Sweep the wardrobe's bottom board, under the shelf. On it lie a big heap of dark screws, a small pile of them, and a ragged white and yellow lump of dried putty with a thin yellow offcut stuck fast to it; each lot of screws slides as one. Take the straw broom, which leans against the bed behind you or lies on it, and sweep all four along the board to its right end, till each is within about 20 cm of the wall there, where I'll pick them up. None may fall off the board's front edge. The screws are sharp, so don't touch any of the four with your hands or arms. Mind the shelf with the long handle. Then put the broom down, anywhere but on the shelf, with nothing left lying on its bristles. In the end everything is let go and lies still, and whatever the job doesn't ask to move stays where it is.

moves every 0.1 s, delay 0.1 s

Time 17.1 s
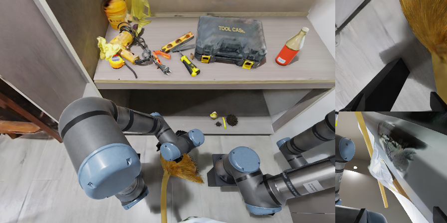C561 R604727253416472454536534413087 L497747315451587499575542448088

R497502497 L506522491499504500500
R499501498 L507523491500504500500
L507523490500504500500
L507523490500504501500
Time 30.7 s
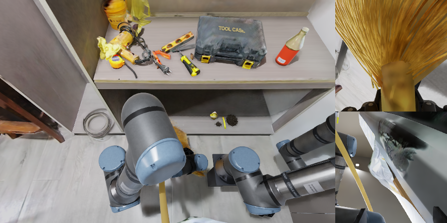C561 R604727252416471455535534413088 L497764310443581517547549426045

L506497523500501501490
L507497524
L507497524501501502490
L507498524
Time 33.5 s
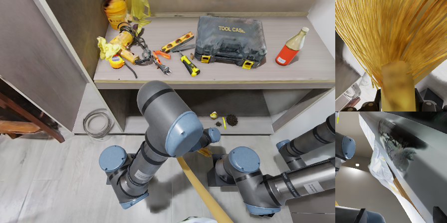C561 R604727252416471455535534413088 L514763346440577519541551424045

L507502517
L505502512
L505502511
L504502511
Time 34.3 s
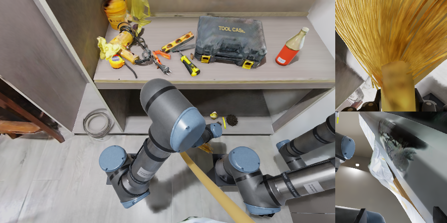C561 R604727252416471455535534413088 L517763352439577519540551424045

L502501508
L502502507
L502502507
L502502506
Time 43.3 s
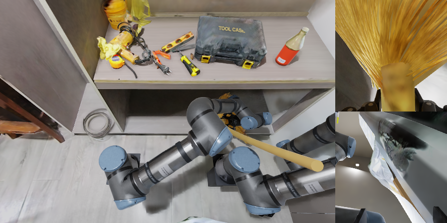C561 R604727252416471455535534413088 L598778386440574530521551417045

L525499500
L522499499
L522500499500499501490
L523500499
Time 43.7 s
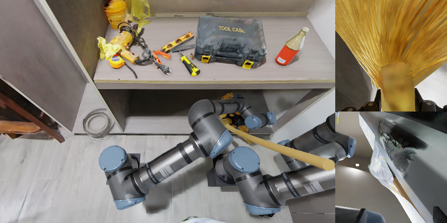C561 R604727252416471455535534413088 L603778386440574530521551417045

L520500498
L510498498
L500495498
L491494497
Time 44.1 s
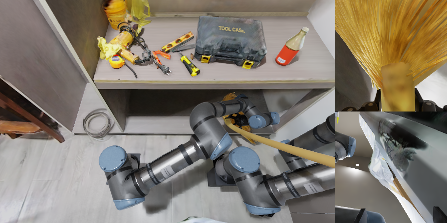C561 R604727252416471455535534413088 L607778386439573530521552417045

L484492496
L481490496
L479489497
L479489496
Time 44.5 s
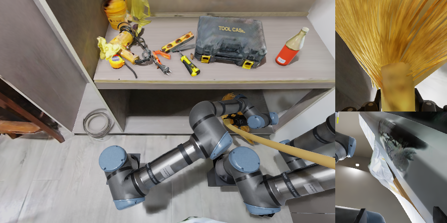C561 R604727252416471455535534413088 L603777385439573530521552417045

L478491496
L478492496
L478493495
L479494495
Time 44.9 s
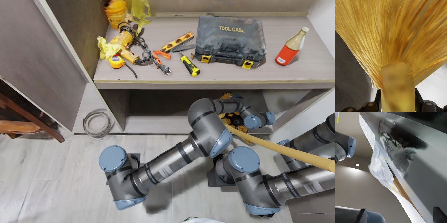C561 R604727252416471455535534413088 L598776384439573530521552417045

L480494496
L481495496
L483495496
L485495497
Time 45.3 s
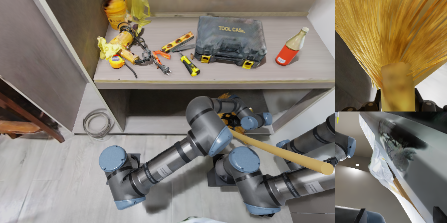C561 R604727252416471455535534413088 L593775383439573530521552417045

L486495497
L488496497
L489496498
L490497498
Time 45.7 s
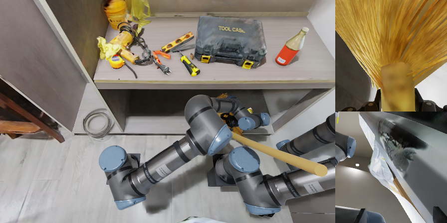C561 R604727252416471455535534413088 L590775382439573530521552417045

L491497498
L492497498
L493497498
L494497499
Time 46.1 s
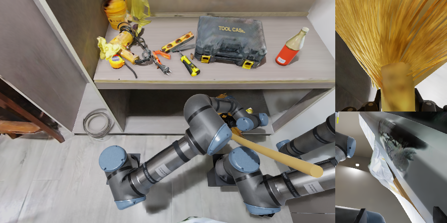C561 R604727252416471455535534413088 L587775382439573530521552417045

L495497499
L495497499
L496497499
L496497499
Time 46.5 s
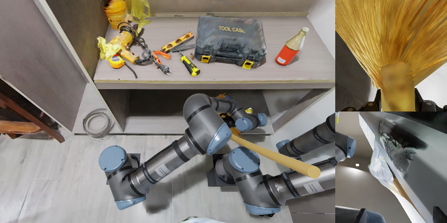C561 R604727252416471455535534413088 L586775382439573530521552417045

L496497499
L496497499
L496497500
L497497500
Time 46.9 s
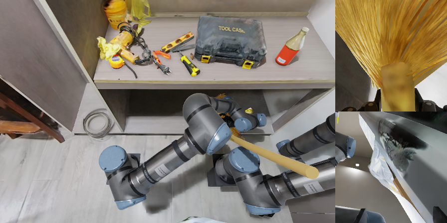C561 R604727252416471455535534413088 L585774381439573530521552417045

L497497500
L497497499
L497497499
L497497499
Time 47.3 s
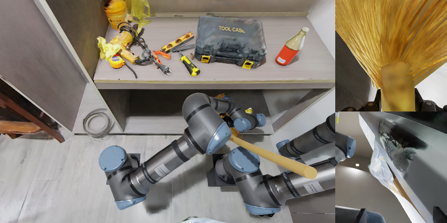C561 R604727252416471455535534413088 L584774381439573530521552417045

L497497499
L498497500
L499497500
L500497500
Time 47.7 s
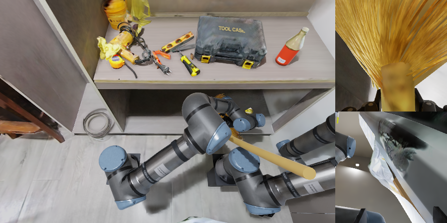C561 R604727252416471455535534413088 L583774381439573530521552417045

L500498500
L501498500
L501498500
hold
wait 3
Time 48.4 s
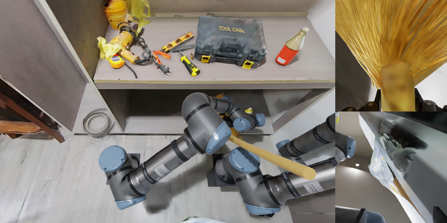C561 R604727252416471455535534413088 L583774381439573530521552417045

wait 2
L494501500
L489502499
L484503499
L481503499
L481503499
L482503499
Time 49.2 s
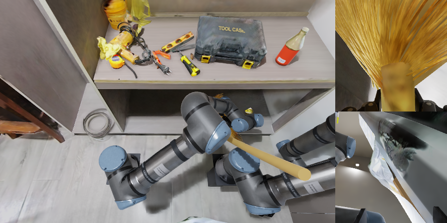C561 R604727252416471455535534413088 L580774381439573530521552417045

L485503499
L486503499500500499490
L487502500
L488502500
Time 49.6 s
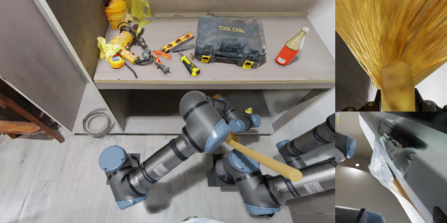C561 R604727252416471455535534413088 L576775380439573530521552417045

L488502500
L489502500
L490502500
L491502500
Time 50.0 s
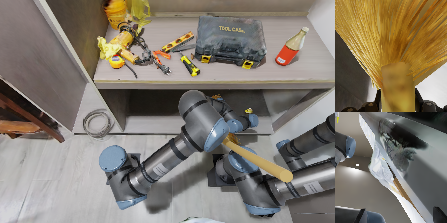C561 R604727252416471455535534413088 L574775380439574530522551417045

L492501500
L493501500
L493501500
L494501500
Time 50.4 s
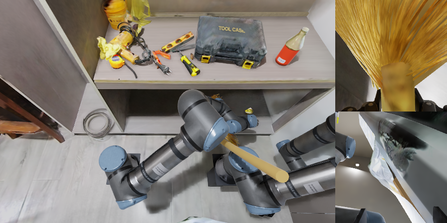C561 R604727252416471455535534413088 L572775380439574530522551417045

L494501500
L495501500
L495501500
L495501500
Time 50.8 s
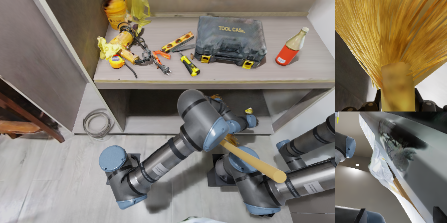C561 R604727252416471455535534413088 L571775380439574530522551417045

L495501500
L495501500
L495501500
L495501500
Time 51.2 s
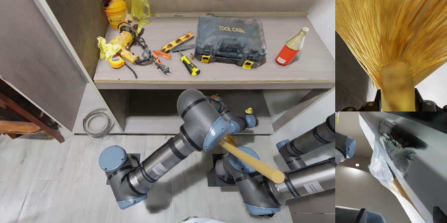C561 R604727252416471455535534413088 L570776380439574530522551417045

L495501500
L495501500
L496501501
L497501501
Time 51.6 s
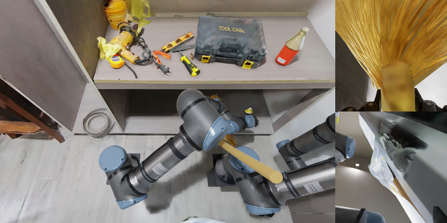C561 R604727252416471455535534413088 L569776379439574530522551417045

L497501501
L498501501
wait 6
L505503500
L510506500
L515509501
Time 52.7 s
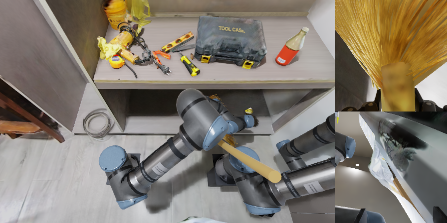C561 R604727252416471455535534413088 L569776380440574530522551417045

L518513500
L515511499
L517510500
L518508500
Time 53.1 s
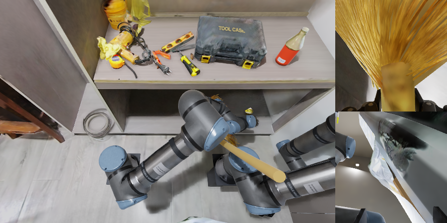C561 R604727252416471455535534413088 L573778381440574530522551417045

L521507501499499501490
L523506501
L519505501
L520505501
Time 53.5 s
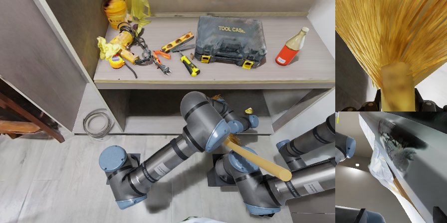C561 R604727252416471455535534413088 L577779381439574530522551417045

L520504501499500502490
L522503501
L523503501
L523502502
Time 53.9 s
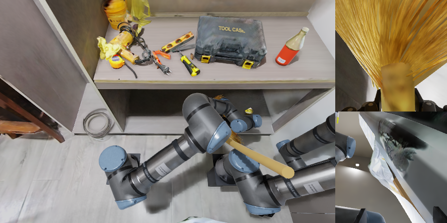C561 R604727252416471455535534413088 L583780382438573529521551417045

L524502502
L524502503500501501490
L523502503
L523502504
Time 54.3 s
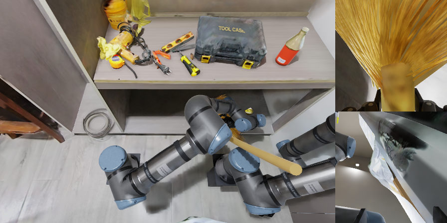C561 R604727252416471455535534413088 L588780383438573529521551417045

L523502505500502501490
L523502505
L522502505499503501490
L522502506499503501490
